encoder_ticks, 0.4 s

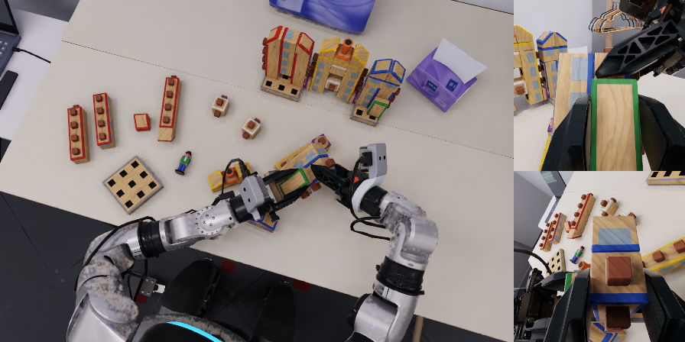R joints -62 -31 9 32 47 72 44, 383 -38 159, 28 87 -41, 56 -50 -66, 31. L joints -27 34 -44 -13 -40 -1 10, 344 -9 156, 77 -63 6, -64 -77 3, 31. Camera 137 -22 857, 26 12 -96, 43 -90 0
1342,1700,2148,2413,2578,2863,2552,31,1737,2438,1550,1905,1593,2038,2167,31

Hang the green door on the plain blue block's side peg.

1338,1707,2153,2416,2586,2865,2562,0,1733,2427,1539,1940,1598,2031,2155,0
